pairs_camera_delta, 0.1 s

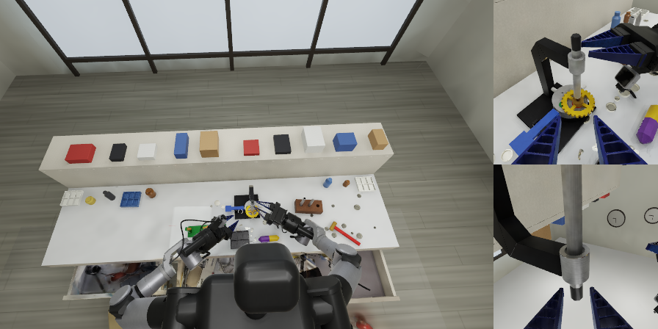R 50 205 1181, -89 -44 11, -45 78 -44, 28. L -58 267 1144, 67 -38 64, 69 63 -35, 35. Camera 1317, 0 -49 -87

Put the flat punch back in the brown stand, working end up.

R: position x=-6 y=-4 z=+1 rotation rx=+0.2 ry=+0.1 rz=-0.1 grip=-1 | L: position x=+0 y=+0 z=+0 grip=-1
